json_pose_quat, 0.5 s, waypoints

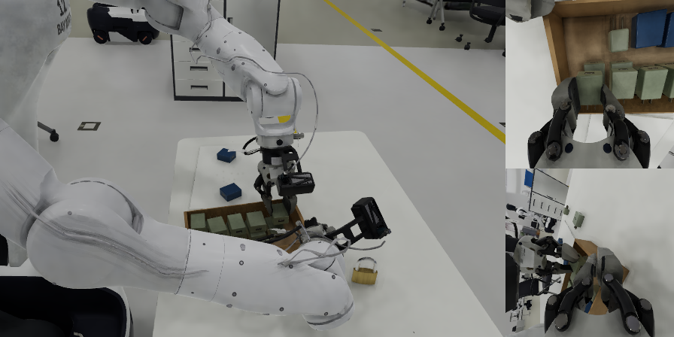R 543 -87 72, 28 88 -39, 38 -48 -79, 0. L 476 -1 59, 3 -30 -95, -100 -9 0, 35. Camera 344 -656 612, 10 83 -55, 99 -12 0
{"right": {"position": [0.543, -0.087, 0.072], "rotation": [0.503, -0.829, -0.095, -0.226], "gripper": 0.000}, "left": {"position": [0.476, -0.001, 0.059], "rotation": [0.102, 0.730, -0.667, 0.113], "gripper": 0.035}}

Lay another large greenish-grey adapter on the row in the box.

{"right": {"position": [0.538, -0.088, 0.065], "rotation": [0.500, -0.834, -0.093, -0.217]}, "left": {"position": [0.467, -0.002, 0.048], "rotation": [0.103, 0.730, -0.667, 0.111], "gripper": 0.048}}
